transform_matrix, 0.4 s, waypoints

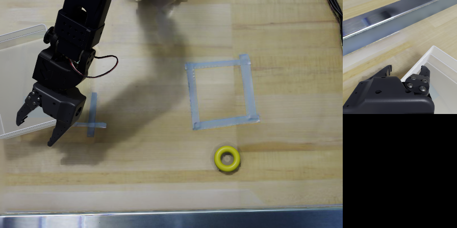R 263 -152 49, 65 -36 -66, -49 -87 0, 47. Camera 351 46 702, -18 -2 -98, -2 100 -1
matrix: 0.577 -0.489 0.654 0.263 -0.328 -0.872 -0.363 -0.152 0.748 -0.005 -0.664 0.049; gripper: 0.047

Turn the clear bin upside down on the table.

matrix: 0.576 -0.490 0.655 0.262 -0.328 -0.872 -0.364 -0.151 0.749 -0.005 -0.663 0.048; gripper: 0.046
